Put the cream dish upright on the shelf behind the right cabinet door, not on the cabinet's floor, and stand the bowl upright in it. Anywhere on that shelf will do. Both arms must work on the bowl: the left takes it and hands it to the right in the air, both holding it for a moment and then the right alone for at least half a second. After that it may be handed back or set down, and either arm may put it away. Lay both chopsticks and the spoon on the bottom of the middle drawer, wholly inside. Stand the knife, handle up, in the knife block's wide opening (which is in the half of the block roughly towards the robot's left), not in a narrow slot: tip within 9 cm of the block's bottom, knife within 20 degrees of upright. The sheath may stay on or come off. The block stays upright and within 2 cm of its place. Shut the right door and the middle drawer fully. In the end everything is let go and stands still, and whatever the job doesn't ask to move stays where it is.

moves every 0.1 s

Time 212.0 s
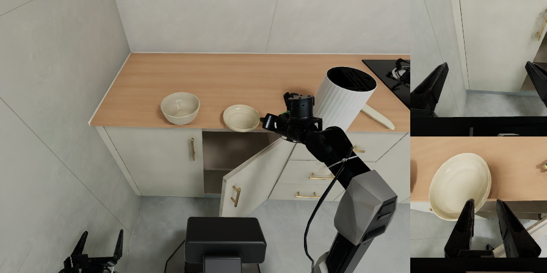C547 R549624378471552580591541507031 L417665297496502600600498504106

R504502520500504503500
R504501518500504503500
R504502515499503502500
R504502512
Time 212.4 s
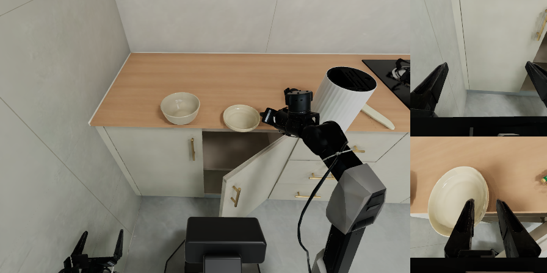C547 R550624384472551582590544503031 L417665297496502600600498504106

R503502511500502501500
R502503510
R503502509500502501500
R504501509500502502500
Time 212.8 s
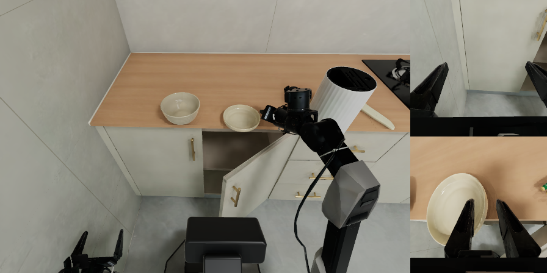C547 R550624387473550582589546502031 L417665297496502600600498504106

R503501507
R502502504
R501502502
hold
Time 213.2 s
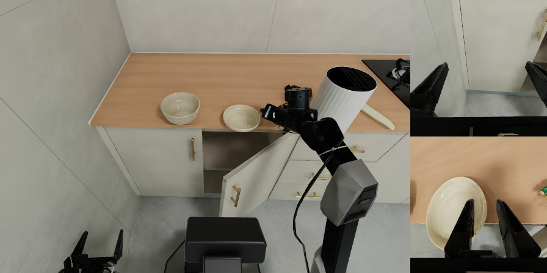C547 R551624389473550583589546501031 L417665297496502600600498504106

R501502501
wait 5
R497506502
R493512505
R490518506
R489519506
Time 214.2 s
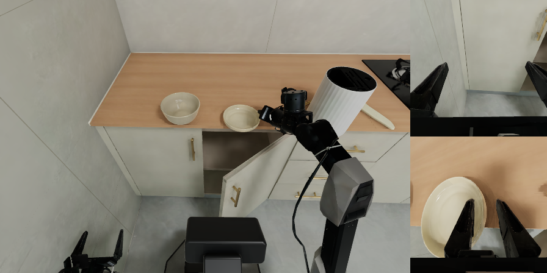C547 R549628391473549583588547501031 L417665297496502600600498504106

R489519506
R490518505
R494511503499500499469
R497505501499500499469
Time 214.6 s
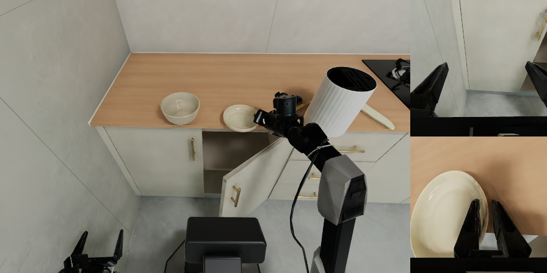C547 R546634393473550582588547501014 L417665297496502600600498504106

R499500500500501500482
R499500500500500500492
R499500499500500500492
R499500499500500500492
R500493495
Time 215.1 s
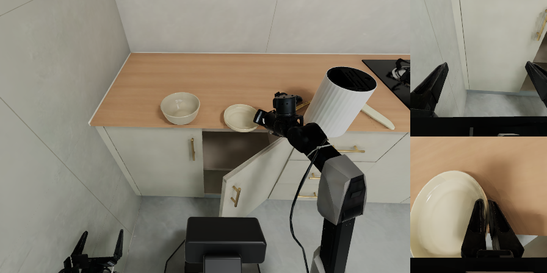C547 R546634393473550582588547500009 L417665297496502600600498504106

R502486491
R503482488
R504476488
R502477492504500501492
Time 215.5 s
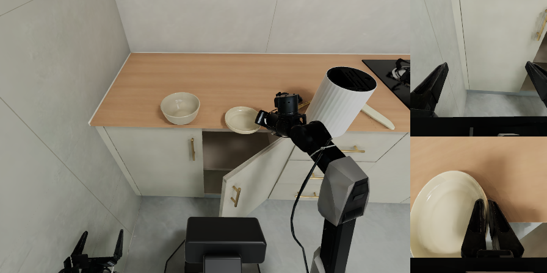C547 R547632389474554580589545498009 L417665297496502600600498504106

R501480496505500501492
R500486498504500501492
R500489499503500501492
R500489499503500501492
R500489500503500501492
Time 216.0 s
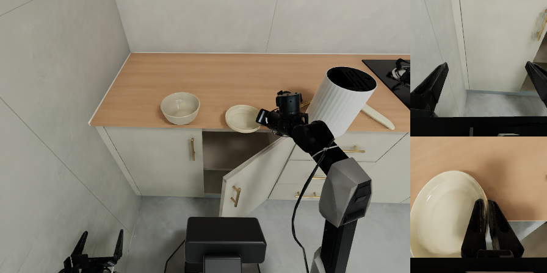C547 R547630389474553581589545499009 L417665297496502600600498504106

R500490500
R501493500
R500496499
R500499500
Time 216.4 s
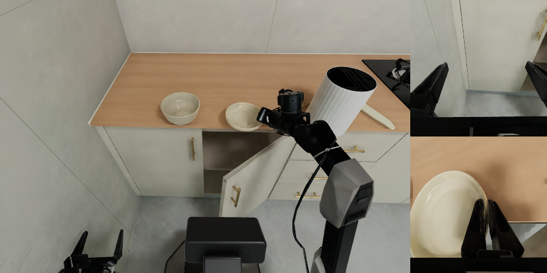C547 R547628388474551582589546500009 L417665297496502600600498504106

hold
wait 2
R491501496500497500492 L504488501499503502495
R482501491500494500492 L508476501497506504495
R474501486500491500492 L512467504496509506489
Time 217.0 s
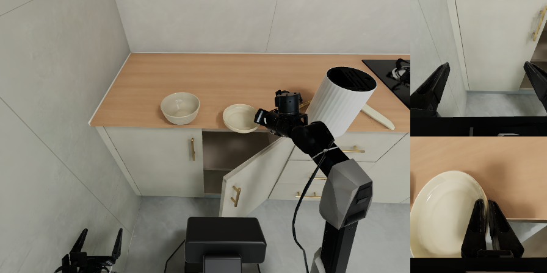C547 R543628387470551581589546504009 L418659298501504600600502499100

R471499484500490500492 L513465506495510506492
R470498483500489499492 L513465508495511506495
R481498489500493499492 L509477505497507504500
R481499489500493500492 L511478507498508504492
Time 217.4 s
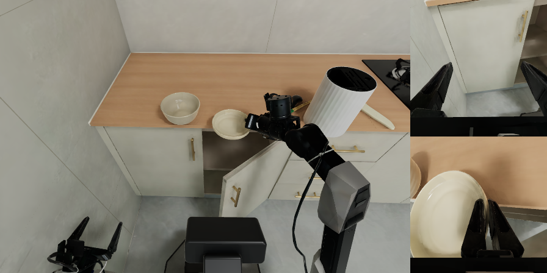C547 R534628382462552577588545514009 L423648300512509599599509487092

R476499487501492500492 L512475510497508506492
R470499483500489500492 L516466513496511507495
R478499487500492500492 L511478509497507504500
R480499489500493500492 L515479511498508504492
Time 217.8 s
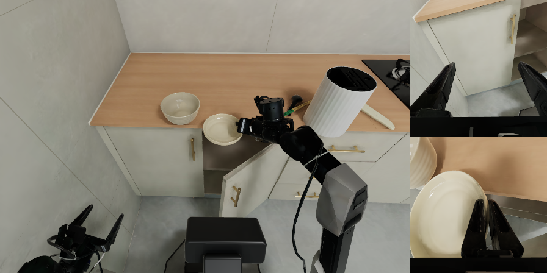C547 R525628377454552572586544524009 L428638303523514596596515475084

R476500487500492499492 L516478514497508506492
R469501484500489499492 L519471518497509507495
R478502489500492499492 L514481512498507504500
R481503491499494499492 L516483513498507504492
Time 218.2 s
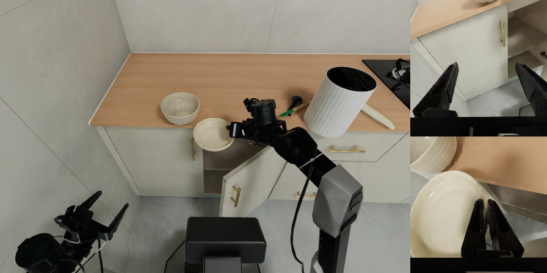C547 R516627372447552567584543533009 L434630308531519593591521465077

R479503490499493499492 L519481516498508506492
R473502487500491500492 L525476520498511507495
R481503491499493500492 L517485514498507504500
R492503497499497500492 L517487514498506504492
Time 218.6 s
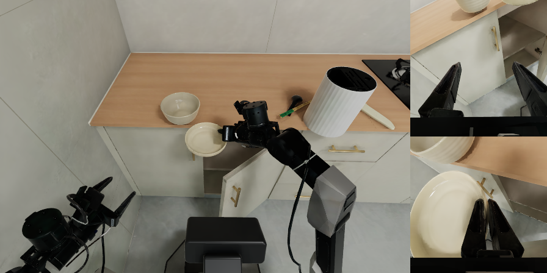C547 R508628368441552562581543541009 L441623314539523589585527455069

R499502500 L523486516498509505492
R500502501 L529482521498510506500
L520490514498507504500
L522491513499507504493
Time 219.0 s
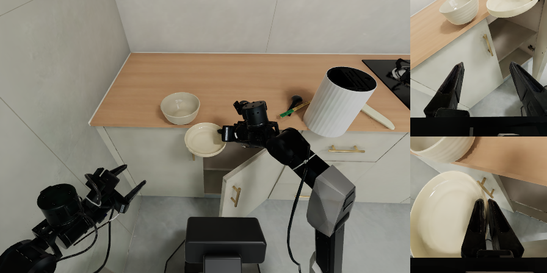C547 R508628368441552562580543541009 L449618320547528584578531446062

L526490515499508505493
L533488520499510506500
L523495514499507505500
L524496512499507504493
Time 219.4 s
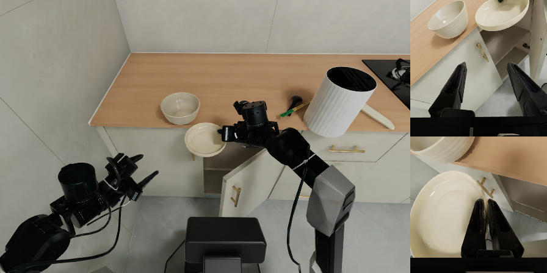C547 R508628368441552562581543541009 L459614326553532579570536438055

L529495512499509505493
L537494516499510506500
L525499512499507504500
L526500510499507503493
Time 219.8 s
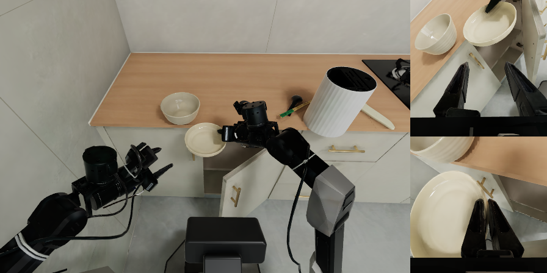C547 R508628368441552562581543541009 L469613330559536572561540431049

L530498510500508504493
L539499513500510505500
L527503509499507504500
L527504507499507504493
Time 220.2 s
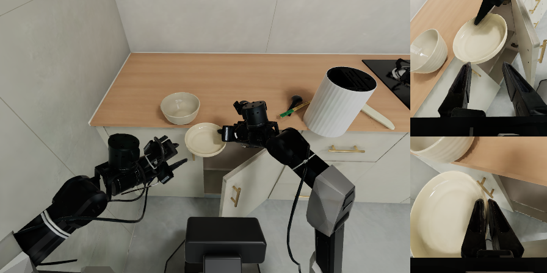C547 R508628368441552562581543541009 L480613334564540566551543425042

L531504505500508504493
L535503507500509504500
L528506506499507504500
L522505504500505503494
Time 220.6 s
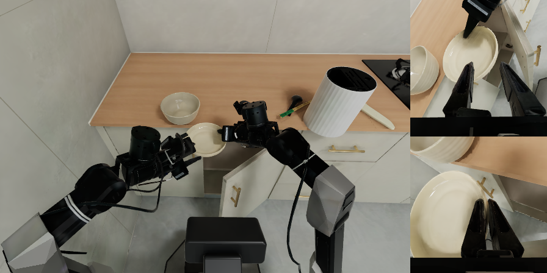C547 R508628368441552562581543541009 L491614336568543560542545421036

L519504502500505502494
L517503501500504502500
L514504502500503502500
L512505501500503502500
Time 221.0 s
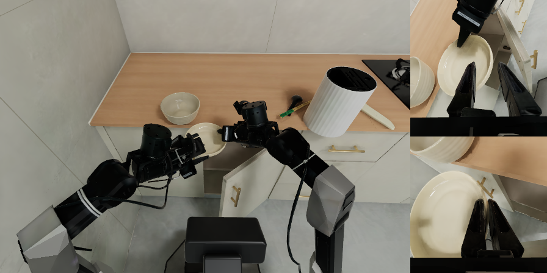C547 R508628368441552562581543541009 L497615337570544557537546419032

L510503501
L509503500500502501500
L509503501500502501500
L509503501500502501500
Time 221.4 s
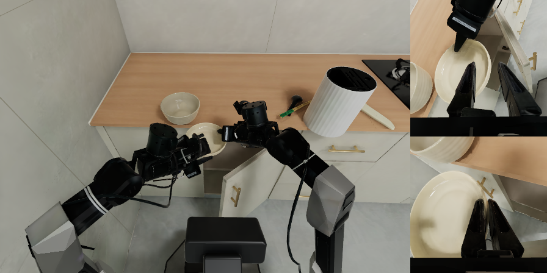C547 R508628368441552562581543541009 L500616337570544556535547419032

L507502501
L504502500
L502501500
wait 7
L505508505501501501500
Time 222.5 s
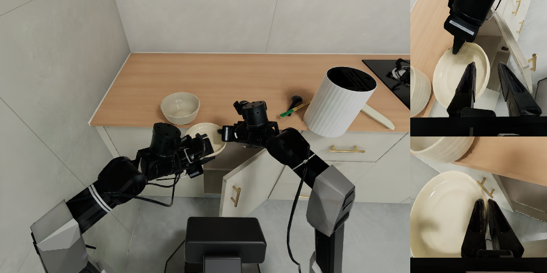C547 R508628368441552562581543541009 L501616337571544555533547419032

L509516509
L508515508
L506516507500500501500
L505513508
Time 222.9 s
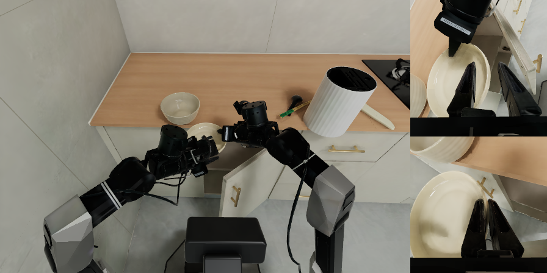C547 R508628368441552562581543541009 L504621341571544555533549419032

L504514507501500501500
L503510506
L502509506
L500508506
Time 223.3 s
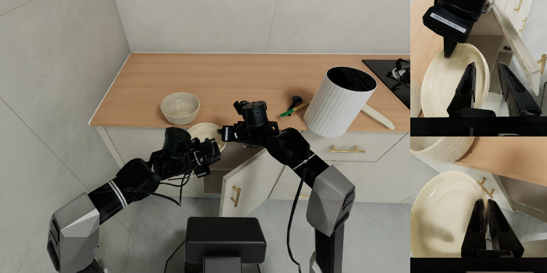C547 R508628368441552562581543541009 L506625342571544555532550419032

L499509505
L499508506
L500508506
L500508506
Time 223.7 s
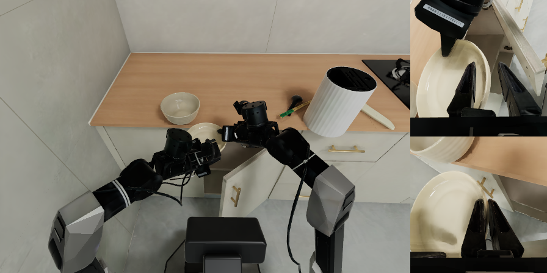C547 R508628368441552562581543541009 L506627344571544555532550419032

L499506504
L499503502500499500468
L499500501500500499468
L499500501500500499482
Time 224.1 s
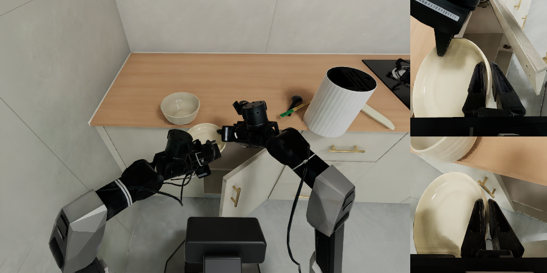C547 R508628368440552561580543542010 L506629345571545555531549419011

R502501501 L499498501501499499490
L499498501501499499490
L499498501500499500490
L499498502
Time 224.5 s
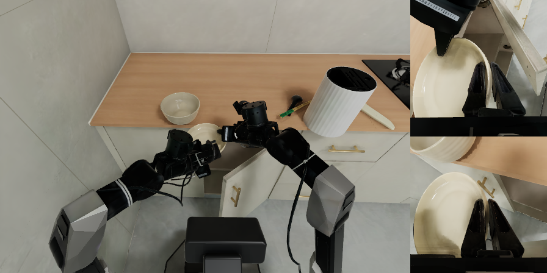C547 R508628368440552561580543541010 L506629345571545555531549419011

hold
hold
hold
R501500500500500499524
R500500500500500499524
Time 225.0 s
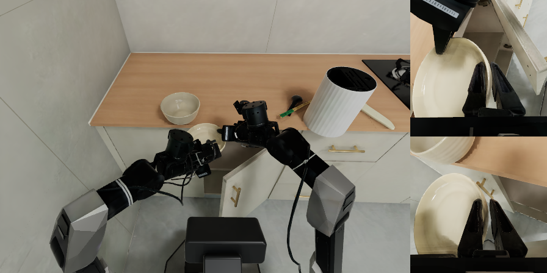C547 R508627369441551562580543541022 L506630345569546555532549419011

R499501499500499499518
R498505498 L501496499
R498504498 L501496499
R499503499 L500496499
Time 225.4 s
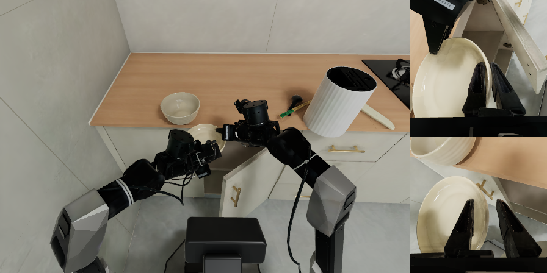C547 R509627369441551563581543541032 L506630345569546555532549419011

R499502500 L500496499
R503495499 L500497499
R507489498501500501500 L500498499
R512480498502500502500 L496510501
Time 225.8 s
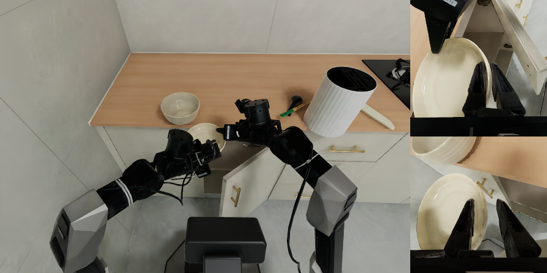C547 R510626368441552562580543541032 L506630345570545555532549419011

R516475496502500502500 L493522502498501501490
R515471498504499503500 L490535503496500503490
R513473499504498504500 L490541503495500504490
R512479500503498504500 L490539502496500504490
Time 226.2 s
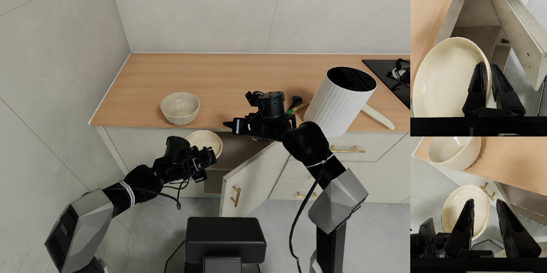C547 R515616367437547562577545545032 L503641346569549553530547417011

R508487501502499502500 L491539502497499503490
R504496501 L494540502
L495543501497500502490
L497545501497500502490
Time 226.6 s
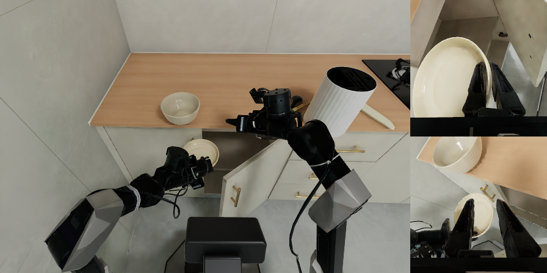C547 R516614366436546562577545546032 L501654347569550553530547417011

L498546501
L499545500
L498546499498500502490
L499546499
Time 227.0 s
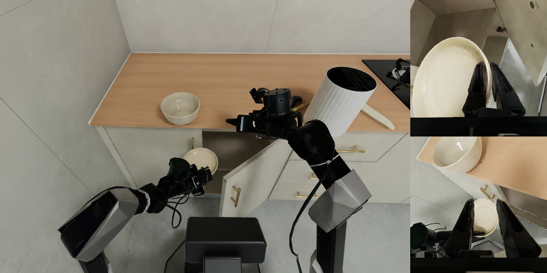C547 R516614367436546562577545546032 L501669348569550553530547417011

L499545499
L499546499497500502490
L499546499
L499545499
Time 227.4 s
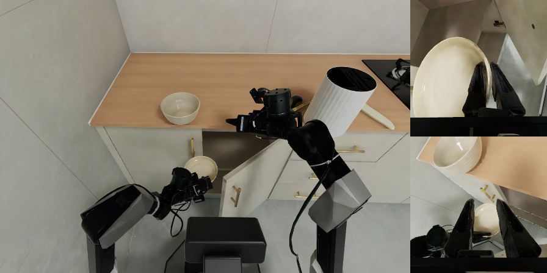C547 R516614367436546562577545546032 L501683348569550553530547417011

L501546501
L504545503
L505545504
L508543505498499501490
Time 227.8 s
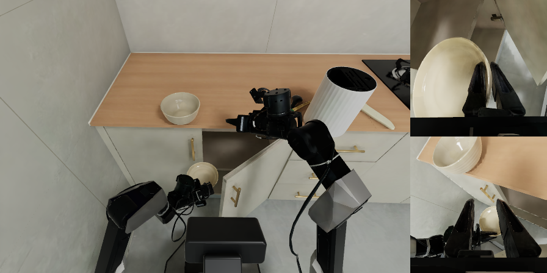C547 R516614367436546562577545546032 L503698350568550553530546417010

L511540506
L512536506499499501490
L509526505
L508521504499499501490
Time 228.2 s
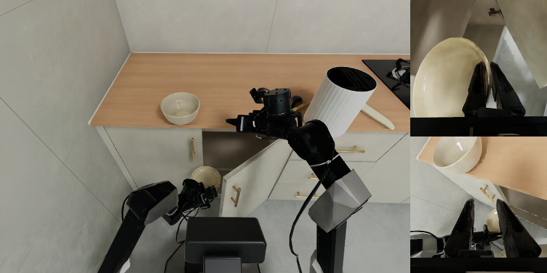C547 R516614367436546562577545546032 L506709353567551553531546417010

L508516505
L508515504
L506513503499499500490
L505512502
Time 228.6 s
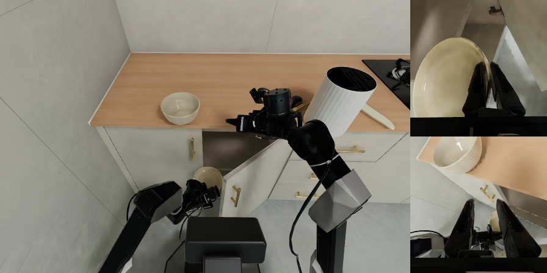C547 R516614367436546562577545546032 L509713355567551554532546417010

L505510502
L505510502
L504510501
L504510501499499501490
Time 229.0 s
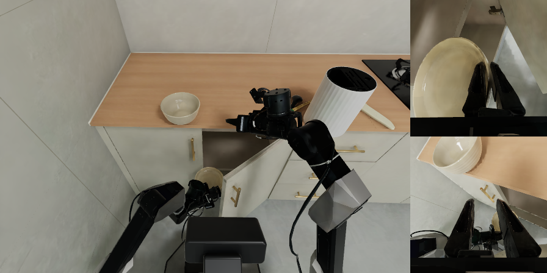C547 R516614367436546562577545546032 L510716356567551554532546417010

L502507500
L501505499
L500505498
L500505498
L500504498
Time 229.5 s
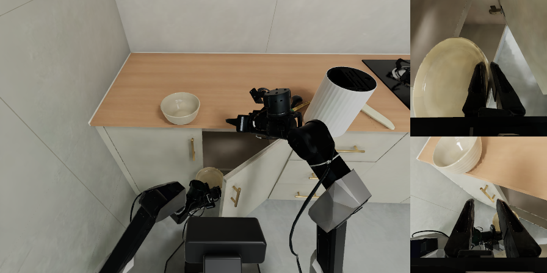C547 R516614367436546562577545546032 L511716356567551554532546417010

L500504498
L500503498
L500502499
hold
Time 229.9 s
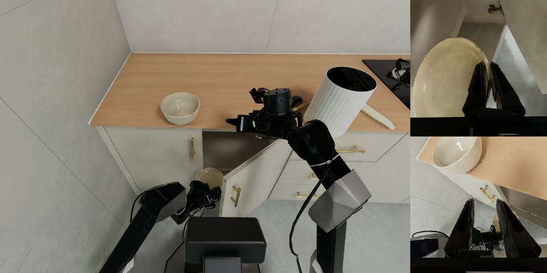C547 R516614367436546562577545546032 L511717356566552554532545417010

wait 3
L508502508500498500490
L516503515500497500490
L524503522501496499490
L528502525501496498490
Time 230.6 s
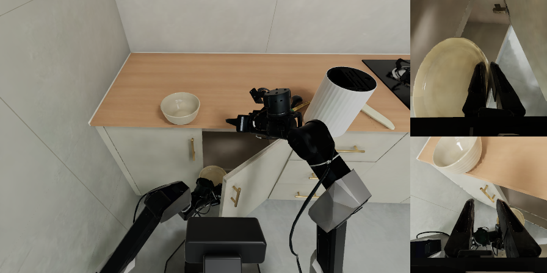C547 R516614367436546562577545546032 L517719362563552557536545418010

L523501520501497499490
L520501523501496499490
L518502529500495499490
L515502527500495499490
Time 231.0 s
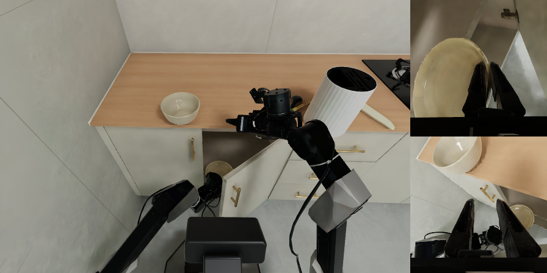C547 R516614367436546562577545546032 L525720371560552561541545421010

L510502529501494499490
L506501535501493499490
L503501532501494499490
L498500534501494500490
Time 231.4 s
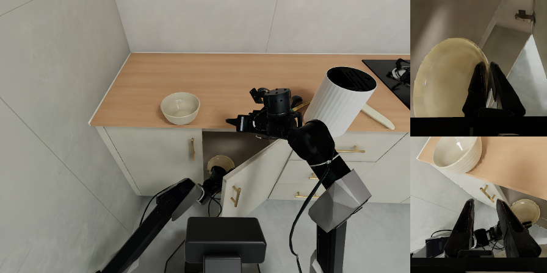C547 R516614367436546562577545546032 L528721382556552565547545424010

L497501537500494500490
L497500530501496499490
L492499531501497499490
L490500530500497500490
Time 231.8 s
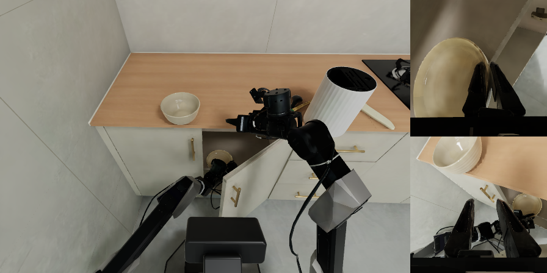C547 R516614367436546562577545546032 L526723393552552568551545427010

L491498525
L491498522
L493499519
L493499518501499499490
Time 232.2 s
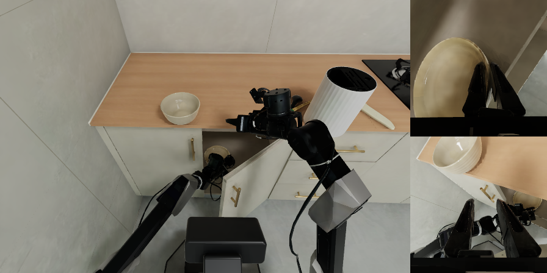C547 R516614367436546562577545546032 L524723401551552569552545428010

L493499517
L495498512
L497500508
L498502506
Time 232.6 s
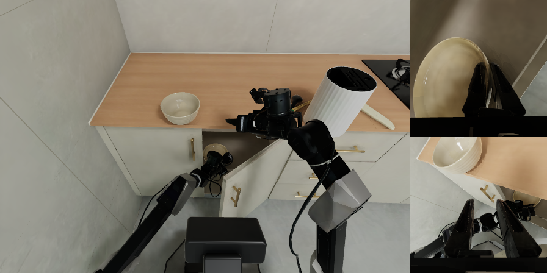C547 R516614367436546562577545546032 L522724405550551570554545428010

L498504506
L496506506
L497505506
L497503506
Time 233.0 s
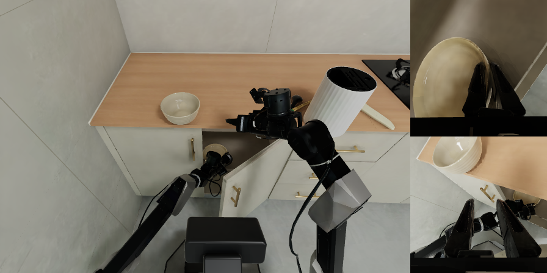C547 R516614367436546562577545546032 L522726406551551570554545429010

L497501504
L497501502
L498501501
L498501501
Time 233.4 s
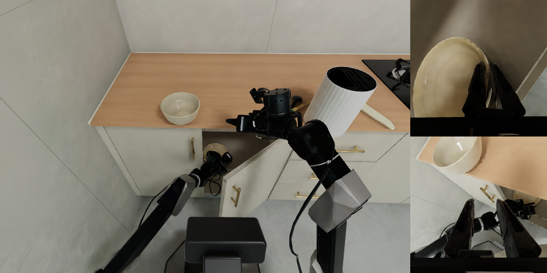C547 R516614367436546562577545546032 L522726407551550570554545429010

L498501501
L498501501
L498501500
hold
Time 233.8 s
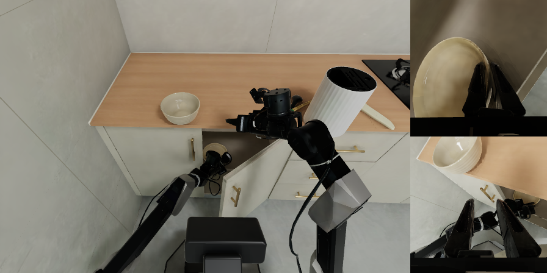C547 R516614367436546562577545546032 L522726407551550570554545429010

hold
hold
L500500500500499500516
L500500500500499500516
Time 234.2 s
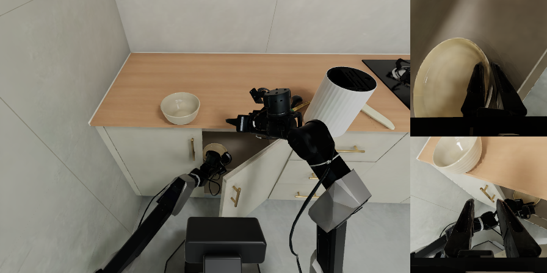C547 R516614367436546562577545546032 L521725407551550570554545429018

L500501500500500501513
L500502499
L500503499
L500504499
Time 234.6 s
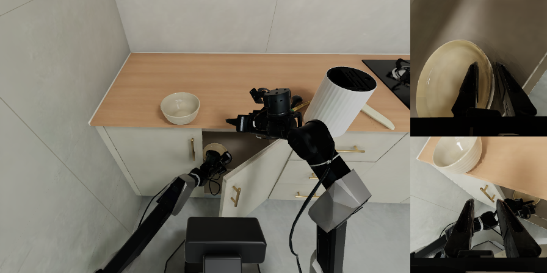C547 R516614367436546562577545546032 L522725407551550570554545429025

L500504499
L500492493
L499483486
L499470476499499498500
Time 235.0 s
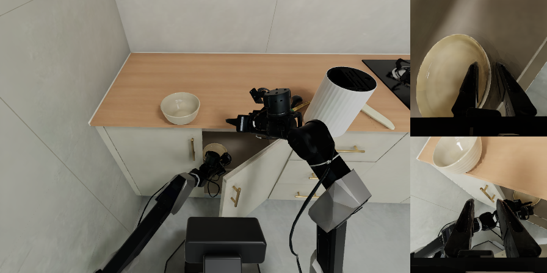C547 R516614367436546562577545546032 L520723404550551570554545429025

L502459470499498495500
L500459459496496492500
L497464451494493489500
L490466450495495492500
